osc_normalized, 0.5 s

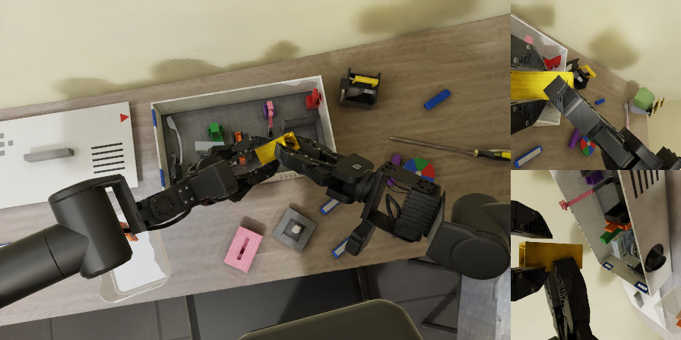R 363 -45 217, 62 68 -39, -34 68 65, 34. L 361 -17 207, 35 -81 -48, -94 -29 -19, 33. Camera 202 34 990, 16 -3 -99, -16 -99 0

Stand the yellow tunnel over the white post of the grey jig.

[0.000, -0.002, -0.002, 0.000, 0.003, -0.003, 1.00, 0.000, 0.000, 0.000, 0.000, 0.000, 0.000, 0.14]
